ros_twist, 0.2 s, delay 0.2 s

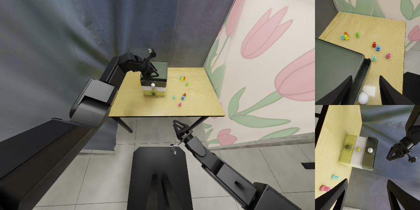R 368 -76 191, 83 55 -12, 3 17 99, 59. L 663 31 293, 23 -76 -60, -96 -28 -1, 40. Base. Camera 216 26 672, 49 -1 -87, 0 -100 0

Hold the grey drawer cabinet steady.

right_twist: {linear: {x: 0.000, y: 0.000, z: 0.000}, angular: {x: 0.00, y: 0.00, z: 0.00}}
right_gripper: {position: 0.060}
left_twist: {linear: {x: 0.000, y: 0.000, z: 0.000}, angular: {x: 0.00, y: 0.00, z: 0.00}}
left_gripper: {position: 0.040}
cmd_vel: {linear: {x: 0.046, y: 0.015}, angular: {z: 0.00}}
